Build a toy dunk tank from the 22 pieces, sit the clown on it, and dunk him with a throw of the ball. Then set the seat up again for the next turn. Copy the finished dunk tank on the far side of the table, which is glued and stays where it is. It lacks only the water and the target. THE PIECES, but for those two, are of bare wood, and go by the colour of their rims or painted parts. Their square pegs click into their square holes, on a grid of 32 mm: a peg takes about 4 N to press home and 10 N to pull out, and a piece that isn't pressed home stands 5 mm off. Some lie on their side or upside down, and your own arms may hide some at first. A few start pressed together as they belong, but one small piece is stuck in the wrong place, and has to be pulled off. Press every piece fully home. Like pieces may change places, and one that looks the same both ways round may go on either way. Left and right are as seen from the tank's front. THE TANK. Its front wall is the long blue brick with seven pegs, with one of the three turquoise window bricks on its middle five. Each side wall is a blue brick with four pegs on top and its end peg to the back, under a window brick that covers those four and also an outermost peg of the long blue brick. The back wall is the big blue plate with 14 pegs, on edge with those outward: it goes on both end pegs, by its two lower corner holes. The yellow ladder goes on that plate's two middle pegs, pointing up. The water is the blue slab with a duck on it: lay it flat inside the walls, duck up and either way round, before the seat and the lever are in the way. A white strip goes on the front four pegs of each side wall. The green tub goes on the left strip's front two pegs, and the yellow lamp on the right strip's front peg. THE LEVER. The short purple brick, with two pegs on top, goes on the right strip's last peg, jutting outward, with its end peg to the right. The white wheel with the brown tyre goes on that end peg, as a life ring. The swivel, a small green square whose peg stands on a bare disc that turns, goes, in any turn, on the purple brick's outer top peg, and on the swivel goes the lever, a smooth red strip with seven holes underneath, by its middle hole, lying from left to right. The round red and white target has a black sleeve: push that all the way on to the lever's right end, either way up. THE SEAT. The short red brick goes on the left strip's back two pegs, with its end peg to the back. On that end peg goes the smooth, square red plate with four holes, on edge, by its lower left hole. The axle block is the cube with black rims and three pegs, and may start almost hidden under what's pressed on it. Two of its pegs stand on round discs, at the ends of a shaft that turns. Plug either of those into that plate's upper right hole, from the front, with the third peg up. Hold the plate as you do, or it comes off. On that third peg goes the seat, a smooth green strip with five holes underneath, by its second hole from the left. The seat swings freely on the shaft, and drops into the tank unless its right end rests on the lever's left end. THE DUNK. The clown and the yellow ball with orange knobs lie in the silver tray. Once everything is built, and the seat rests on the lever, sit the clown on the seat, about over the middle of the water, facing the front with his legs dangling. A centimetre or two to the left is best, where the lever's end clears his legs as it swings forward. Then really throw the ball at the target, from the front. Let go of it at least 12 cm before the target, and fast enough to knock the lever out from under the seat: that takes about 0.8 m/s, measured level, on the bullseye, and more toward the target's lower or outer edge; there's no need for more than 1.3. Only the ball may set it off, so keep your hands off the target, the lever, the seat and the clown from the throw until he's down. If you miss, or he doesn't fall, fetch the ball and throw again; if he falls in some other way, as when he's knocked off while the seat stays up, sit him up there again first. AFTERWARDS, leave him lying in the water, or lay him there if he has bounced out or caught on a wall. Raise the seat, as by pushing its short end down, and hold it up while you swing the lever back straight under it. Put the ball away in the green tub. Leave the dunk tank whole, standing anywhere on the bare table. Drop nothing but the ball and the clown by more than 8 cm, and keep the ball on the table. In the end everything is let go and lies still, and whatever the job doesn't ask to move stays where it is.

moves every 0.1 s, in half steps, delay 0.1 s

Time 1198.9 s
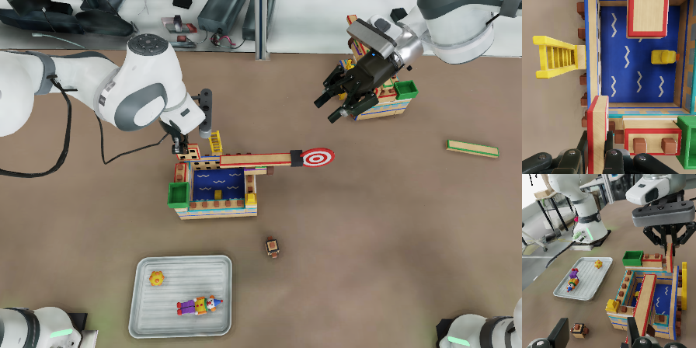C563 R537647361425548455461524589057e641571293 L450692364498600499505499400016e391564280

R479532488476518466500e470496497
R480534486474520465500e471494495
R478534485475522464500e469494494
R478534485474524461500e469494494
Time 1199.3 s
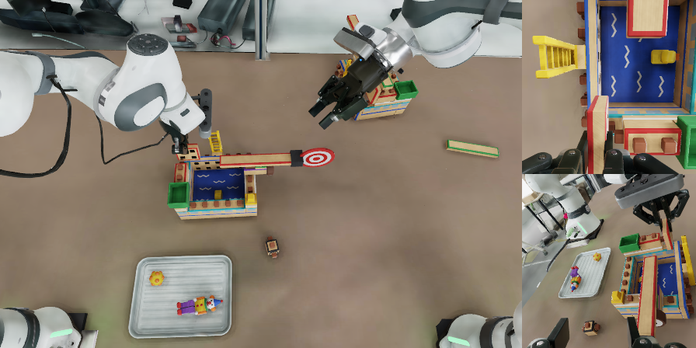C563 R533652359430555454476543587057e636571293 L450692363498600499505499400016e391564280

R479536483474526461500e468494493
R479536483473528458500e466494492
R479538483473530458500e466494492
R479538483474530457500e465494490
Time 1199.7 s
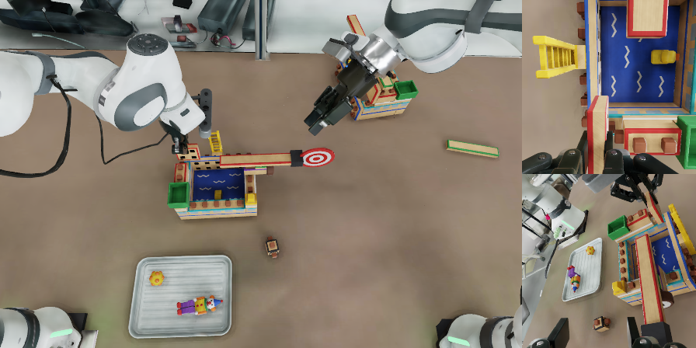C563 R529657357435561454498558581057e632570293 L450691363498600499505499400016e391564280

R478536481474532457500e465494490
R478536481474534457500e466494488
R478534481474536457500e466494488
R478534481477538456500e465494485
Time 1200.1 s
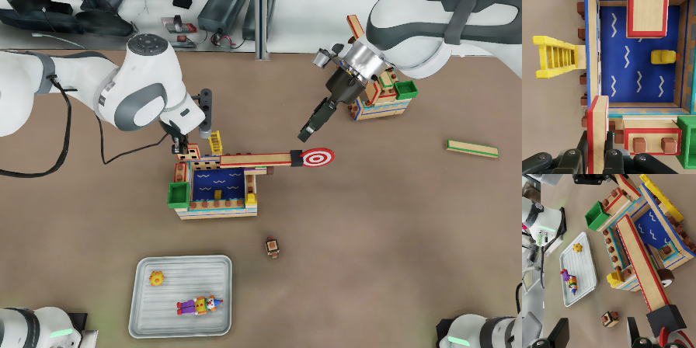C563 R526661354442568455524567570057e627570292 L450691363498600499505499400016e391564280

R478534481477540456500e466494484
R478532481480542455500e466492484
R479532479480544455500e467492482
R479530479481544456500e467492482
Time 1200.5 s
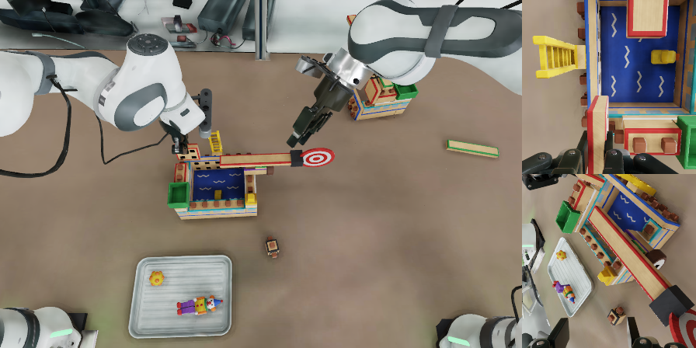C563 R522666351449574457553567553057e622570291 L450691363498600499505499400016e391564280

R479528479482546458500e467494480
R479526479482546458500e467494480
R481526480484548459500e467494480
R481524480486550460500e468494478
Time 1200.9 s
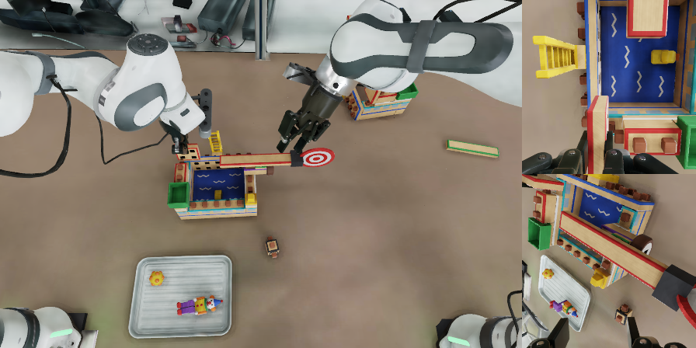C563 R518669349456580461576557531057e617569288 L450691363498600499505499400016e391564280

R478522481488550461500e468494478
R479520479487550463500e469494476
R479520479489552463500e471494477
R478518481490552466500e472494475
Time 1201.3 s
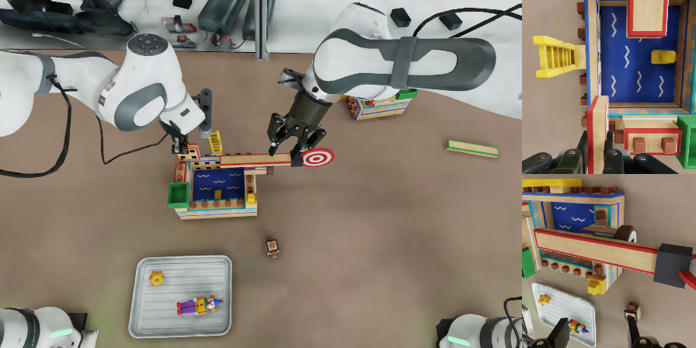C563 R514671346462586465591542504057e613568285 L450691363498600499505499400016e391564280

R476516480491552467500e474494476
R478514481492552470500e476494475
R476514480494554471500e476494475
R479512479495554473500e479494474
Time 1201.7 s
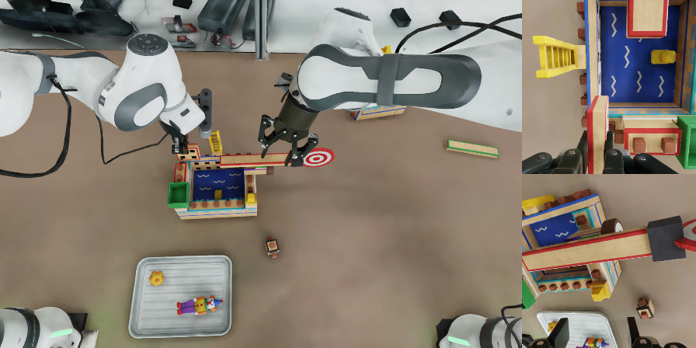C563 R510672344467590470593527476057e609567282 L450691363498600499505499400016e391564280

R479510479495552473500e479494474
R480510477496552476500e479494474
R479508479497552479500e481494475
R477508478497552479500e481494475
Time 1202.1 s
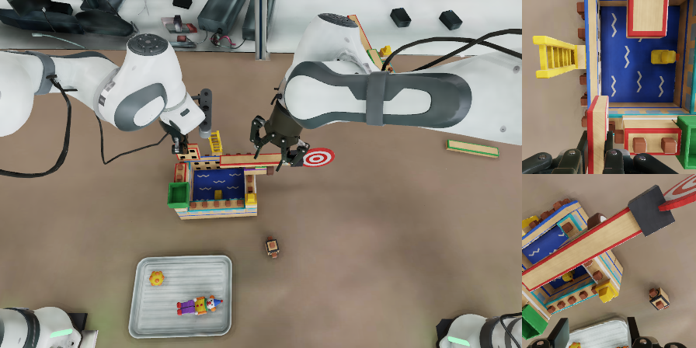C563 R505671342470593476586515450057e606567279 L450691363498600499505499400016e391564280

R479506479498550481500e483496476
R479504479497550483500e483496476
R479504479498548486500e484496477
R481504480498546486500e486496478
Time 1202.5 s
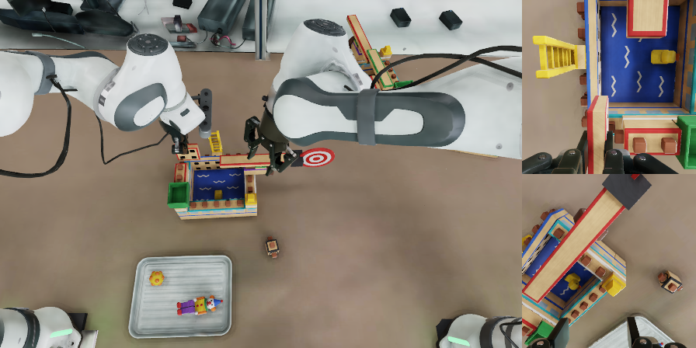C563 R501670339473595482570507429057e604566275 L450691363498600499505499400016e391564280

R482504478499546488500e486496478
R482504478499544488500e488496479
R482504478500542491500e488496479
R482504478500540491500e490496480
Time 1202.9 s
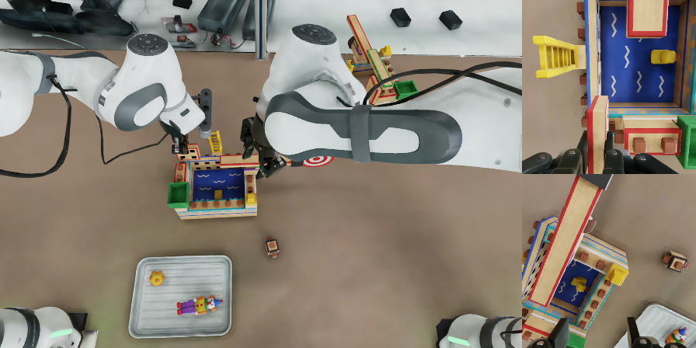C563 R497668337474596487551503414057e602565272 L450691363498600499505499400016e391564280

R484504479499538493500e490496480
R485504480499536493500e491498482
R487504481499534493500e493498483
R486504482501532494500e494498484
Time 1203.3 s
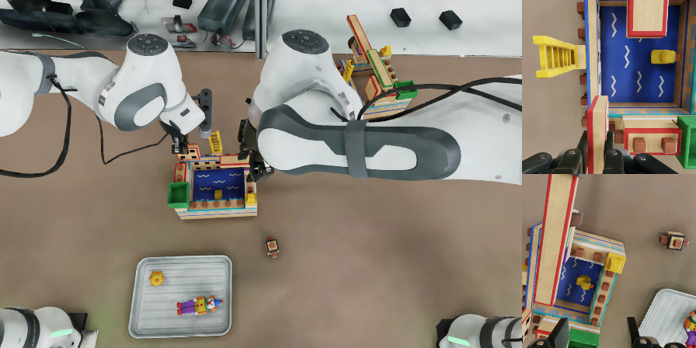C563 R493667335474596492533501406057e601565269 L450691363498600499505499400016e391564280

R488504483500530496500e494498486
R488506483500528496500e494498486
R493506483499524497500e495498487
R493508483499522497500e494498488
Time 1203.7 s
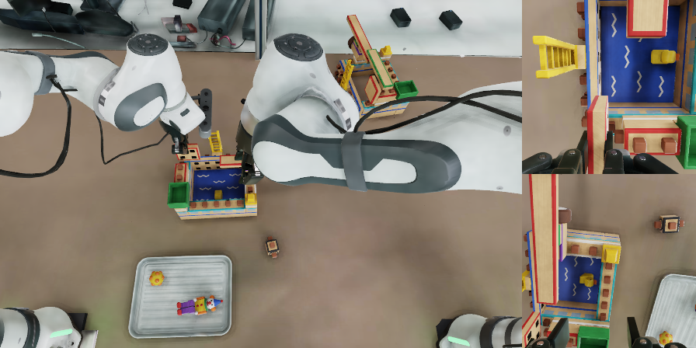C563 R490665333473596495518500402057e600564268 L450691363498600499505499400016e391564280

R496508485500518496500e496498489
R498510486500516496500e495498491
R497510488502514496500e497498492
R499512488502510496500e496500494
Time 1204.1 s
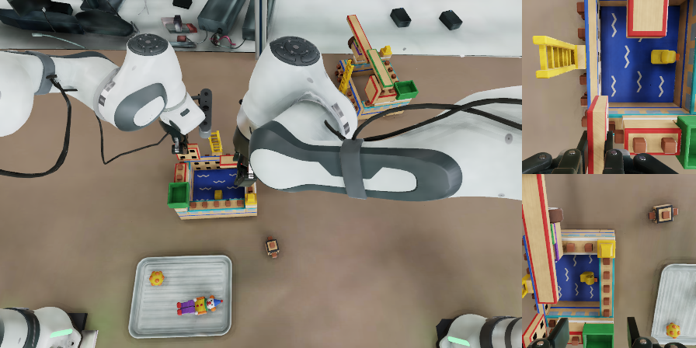C563 R489664332473596497509500400057e600564266 L450691363498600499505499400016e391564280

R501514489502506496500e496500494
R504514491e497500496
R504516491
R506516492
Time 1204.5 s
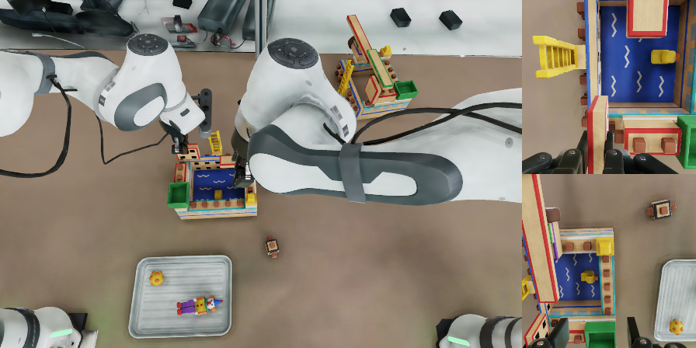C563 R488663332473596498506500400057e600564266 L450691363498600499505499400016e391564280

R506516492
R506516492
R506514492
R504514491
R503512493
R501510494
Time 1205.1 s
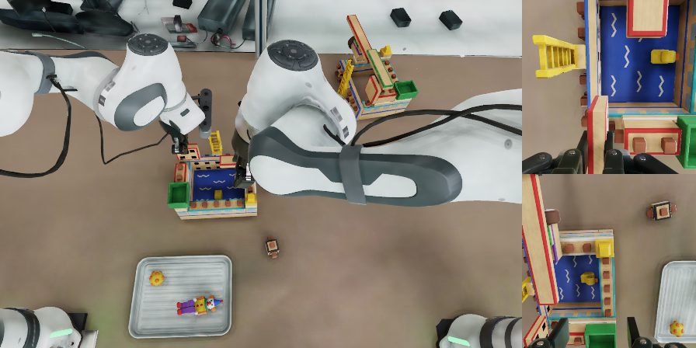C563 R488664331474596499505500400057e600564266 L450691363497600499505499400016e391564280

R503510495
R503510495
R503510495
R503510495
R503510495
R501508494
R500506496
R500502500
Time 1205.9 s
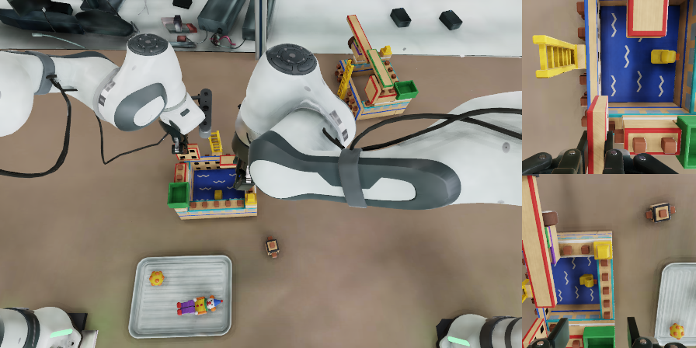C563 R489665331474597499505500400057e599564266 L450691363497600499505499400016e391564280

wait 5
R498524499
R498548499
R498578499
R495598502
